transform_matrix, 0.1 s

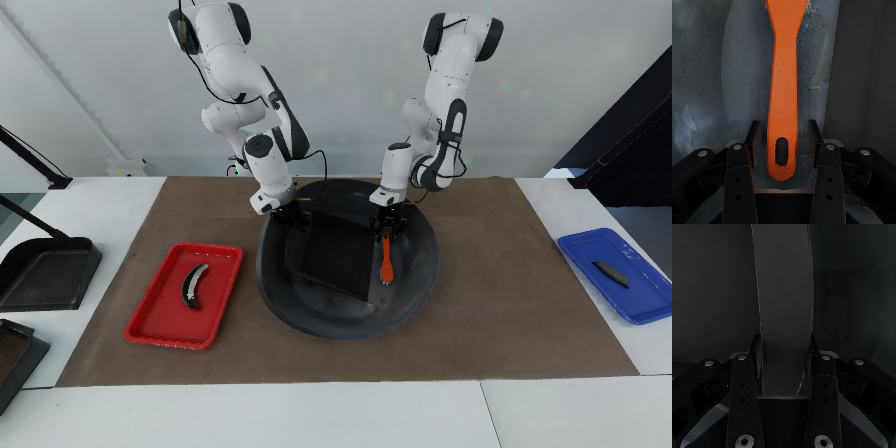R 489 -137 97, 5 18 -98, -22 -96 -19, 40. L 494 180 24, 44 -3 -90, -8 -100 0, 45. Camera 977 -40 803, -58 4 -81, 3 100 3
right matrix: 0.975 -0.216 0.046 0.489 -0.221 -0.958 0.181 -0.137 0.005 -0.186 -0.982 0.097; gripper: 0.040
left matrix: 0.895 -0.076 0.439 0.494 -0.068 -0.997 -0.032 0.180 0.440 -0.001 -0.898 0.024; gripper: 0.045

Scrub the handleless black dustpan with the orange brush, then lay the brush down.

right gripper: 0.000
left matrix: 0.896 -0.075 0.438 0.492 -0.068 -0.997 -0.032 0.179 0.439 -0.001 -0.898 0.023
